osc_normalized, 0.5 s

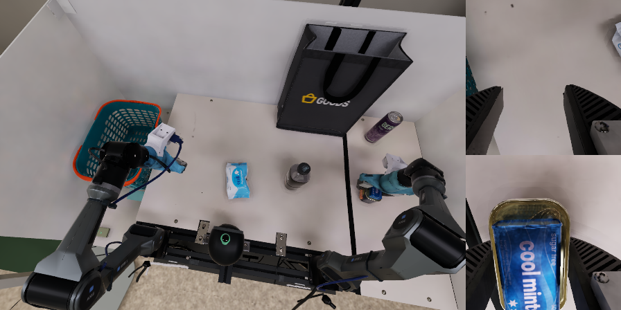R 290 -459 175, 10 -2 -100, -17 -99 0, 56. L 244 256 302, 37 -13 -92, -32 -95 0, 58. Camera 1 15 947, 41 7 -91, 16 -99 0

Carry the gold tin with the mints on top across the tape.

[-0.016, -0.014, 0.010, -0.011, 0.009, -0.003, -0.63, 0.000, 0.000, 0.000, 0.000, 0.000, 0.000, -0.24]
